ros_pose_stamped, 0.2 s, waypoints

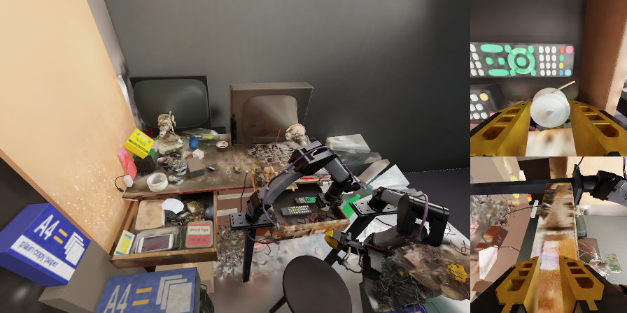R -82 -45 -81, 59 79 -15, 8 13 99, 24. L 66 -99 -47, 14 -5 -99, -1 -100 5, 47. Camera -441 440 729, 78 -9 -62, -11 -99 0
right_pose: {position: {x: -0.0818, y: -0.0453, z: -0.0806}, orientation: {x: 0.234, y: 0.723, z: 0.616, w: 0.208}}
right_gripper: {position: 0.0239}
left_pose: {position: {x: 0.0655, y: -0.0992, z: -0.0472}, orientation: {x: 0.997, y: -0.005, z: 0.069, w: 0.023}}
left_gripper: {position: 0.0469}

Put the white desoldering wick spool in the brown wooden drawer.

right_pose: {position: {x: -0.0819, y: -0.0453, z: -0.0807}, orientation: {x: 0.234, y: 0.723, z: 0.616, w: 0.208}}
right_gripper: {position: 0.0234}
left_pose: {position: {x: 0.0741, y: -0.0849, z: -0.0715}, orientation: {x: 0.996, y: 0.003, z: 0.090, w: -0.004}}
left_gripper: {position: 0.0318}
